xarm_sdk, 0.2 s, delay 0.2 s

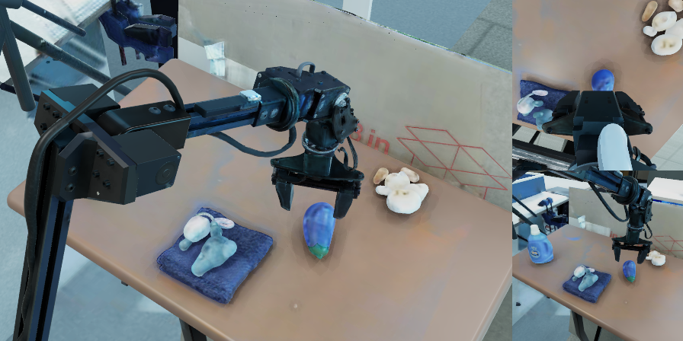R 359 -76 67, -1 0 -100, 39 -92 0, 50. Camera -102 -314 655, 57 39 -72, 57 -82 0
arm.set_servo_cartesian([358.8, -75.9, 66.8, -179.8, 0.7, 22.7])
arm.set_gripper_position(836)

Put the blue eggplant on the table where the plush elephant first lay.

arm.set_servo_cartesian([363.8, -77.7, 64.8, -180.2, 0.6, 23.2])
arm.set_gripper_position(848)
